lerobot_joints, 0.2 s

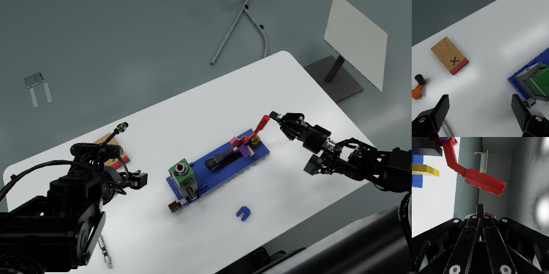R joints 1 -32 51 92 129 7 -20, 421 -207 140, 91 41 -9, 5 9 99, 0. L joints -122 41 65 -95 55 -15 -7, 435 253 188, 43 -23 -87, -51 -86 -3, 86. Camera 136 167 847, 40 -20 -89, -45 -89 0
{"right_j1.pos": 0.6, "right_j2.pos": -32.3, "right_j3.pos": 50.6, "right_j4.pos": 92.3, "right_j5.pos": 128.9, "right_j6.pos": 6.8, "right_j7.pos": -20.4, "right_grip.pos": 0, "left_j1.pos": -122.5, "left_j2.pos": 40.8, "left_j3.pos": 64.6, "left_j4.pos": -95.0, "left_j5.pos": 55.5, "left_j6.pos": -15.0, "left_j7.pos": -7.4, "left_grip.pos": 99}

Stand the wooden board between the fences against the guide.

{"right_j1.pos": 0.6, "right_j2.pos": -32.3, "right_j3.pos": 50.6, "right_j4.pos": 92.3, "right_j5.pos": 128.9, "right_j6.pos": 6.8, "right_j7.pos": -20.4, "right_grip.pos": 0, "left_j1.pos": -119.7, "left_j2.pos": 41.8, "left_j3.pos": 64.7, "left_j4.pos": -96.0, "left_j5.pos": 53.7, "left_j6.pos": -10.3, "left_j7.pos": -2.8, "left_grip.pos": 100}
